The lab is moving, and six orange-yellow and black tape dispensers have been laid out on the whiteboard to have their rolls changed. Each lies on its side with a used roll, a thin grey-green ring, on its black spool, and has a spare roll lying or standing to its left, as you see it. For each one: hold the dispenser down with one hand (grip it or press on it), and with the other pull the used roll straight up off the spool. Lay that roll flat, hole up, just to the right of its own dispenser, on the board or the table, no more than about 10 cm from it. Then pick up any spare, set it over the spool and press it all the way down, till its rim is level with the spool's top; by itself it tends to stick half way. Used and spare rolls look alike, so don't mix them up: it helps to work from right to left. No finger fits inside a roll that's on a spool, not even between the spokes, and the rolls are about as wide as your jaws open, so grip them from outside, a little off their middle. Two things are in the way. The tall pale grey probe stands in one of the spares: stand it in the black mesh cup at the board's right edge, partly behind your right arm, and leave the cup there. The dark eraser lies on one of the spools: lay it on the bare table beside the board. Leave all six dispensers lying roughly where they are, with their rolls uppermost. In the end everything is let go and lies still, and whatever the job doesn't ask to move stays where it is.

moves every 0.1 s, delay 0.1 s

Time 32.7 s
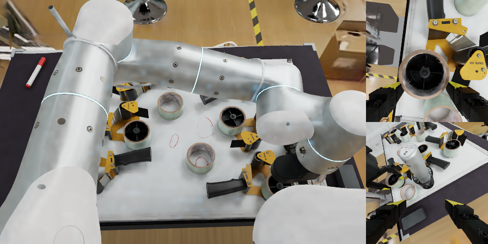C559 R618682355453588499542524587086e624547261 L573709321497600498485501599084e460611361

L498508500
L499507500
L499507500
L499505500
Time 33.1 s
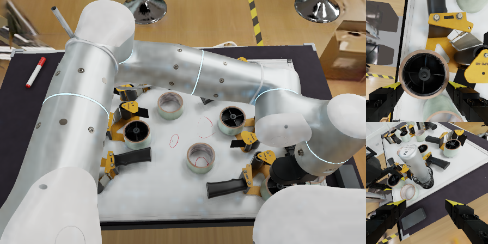C559 R618682355453588499542524587086e624547261 L573711321497600498485502599084e461612361

L498505500
L497503500
L497501500
L498501500
L498501500
L498501500
L498501500
L498501500
L498501500
L498501500
L498501500
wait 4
R500497511502496499480 L500501500500500500514
R500495523503492498480 L500501500500500500505
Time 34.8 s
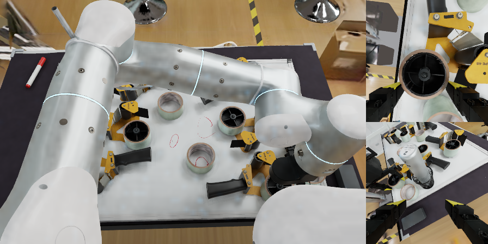C559 R618682355453588499542524587086e624547261 L573712321497600498485502599083e461612361

R496490546506483496489 L503499501
R493487561508477495500 L508496501
R479489566509472494500 L514487502
R467493562510468494500 L518480502
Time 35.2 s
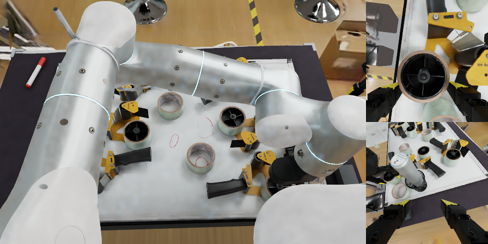C559 R616679373459591495518514597067e624548274 L573712321495600498486501599087e461612361

R452506546508468496500 L516465504500498498500
R445517534507471497500 L510455506500497498500
R443532515505476498500 L497456522501486497500
R441541503503479498500 L486462538502476497500
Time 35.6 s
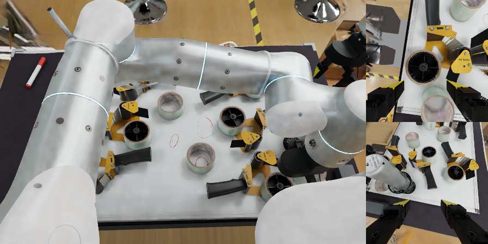C559 R599683390469595491476502597067e623552291 L575700323496600497480502598087e460609361

R452536496501484500500 L472475556503469499500
R464526495500489500500 L466484562503464499500
R486512498501495500500 L461493566503463499500
R495504498 L458499566503463500500e458469494
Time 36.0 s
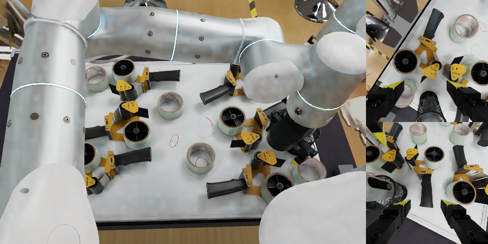C559 R583695390472595487457500590067e623557300 L566691343500600498437501578087e446594361

L457503566503462500500e462477493
L460506565502462499500
L458512564501463500500
L461514563501464499500
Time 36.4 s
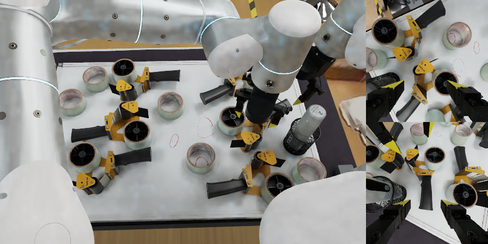C559 R582695389472595487456499590067e623558301 L551692367502600501406501533087e433584359

L469513549501473499500
L476511535501482500500
L490504516500491500500
L498500506
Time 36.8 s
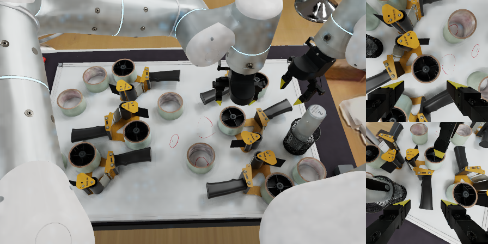C559 R582695389472595487456499590067e623558301 L540696384502600503400502499087e427580357

L503498502
L503498501
L503497500
L503498500
L503498500
